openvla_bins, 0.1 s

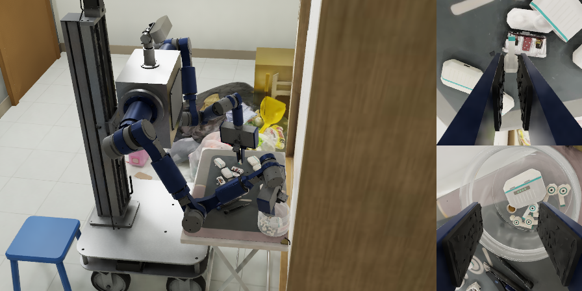R 205 223 1750, 16 58 80, -41 78 -48, 44. L 98 57 2050, 9 78 62, -92 -18 36, 10. Camera 1279, 0 -83 -56

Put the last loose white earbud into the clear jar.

127 121 129 134 127 124 131 132 128 119 115 123 130 0
